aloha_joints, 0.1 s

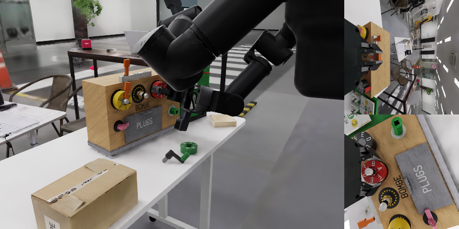R joints -42 -16 97 -60 114 58 53, 555 -79 212, 100 -8 0, 7 93 36, 66. L joints -46 24 -59 -113 74 29 74, 528 -14 389, 91 -9 -39, -10 -100 1, 22. Camera -128 780 500, 55 -76 -33, -81 -58 0
[-0.804, 0.420, -1.030, -1.976, 1.291, 0.510, 1.297, 0.20, -0.733, -0.277, 1.688, -1.051, 1.993, 1.005, 0.933, 0.62]

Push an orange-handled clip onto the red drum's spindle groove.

[-0.765, 0.338, -1.038, -1.912, 1.220, 0.516, 1.289, 0.10, -0.733, -0.277, 1.688, -1.051, 1.993, 1.005, 0.933, 0.52]
